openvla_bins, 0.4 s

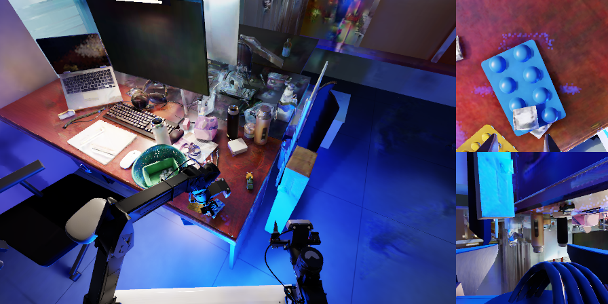R 217 257 769, -4 -56 83, -100 -1 -5, 88. L -78 214 861, 16 57 80, 46 67 -57, 31. Camera 839, 1 -65 -76

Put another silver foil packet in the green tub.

128 128 128 128 128 128 255 130 134 136 128 128 128 90
